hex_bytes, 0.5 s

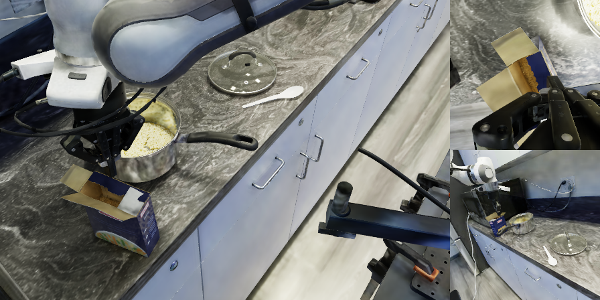R -180 545 449, -5 99 -14, 76 13 64, 0. Camera 699, 0 75 67, 100 0 0

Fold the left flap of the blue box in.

A8C83F836B756408DEFFF
